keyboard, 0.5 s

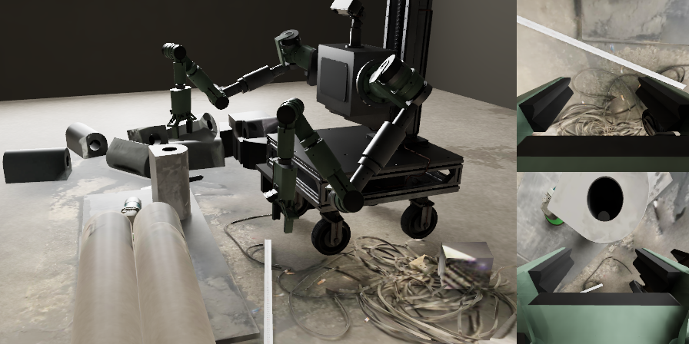R -305 570 1984, -1 100 0, 49 0 87, 75. L 68 653 1331, -3 100 0, -34 -1 94, 75. Camera 956, 0 34 94, 100 0 0

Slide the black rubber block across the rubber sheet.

R> d5 f11 s2 e1
